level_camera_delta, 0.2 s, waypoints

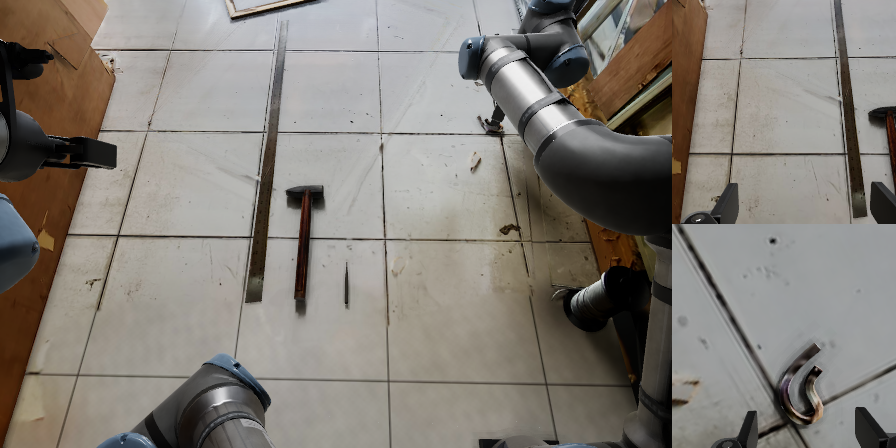R 401 836 748, 0 100 0, 47 1 88, 68. L -338 462 336, -1 88 47, 100 2 -1, 88. Camera 892, -1 89 47, 100 1 0

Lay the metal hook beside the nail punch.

R496509501501498500499 L500500500500500500499
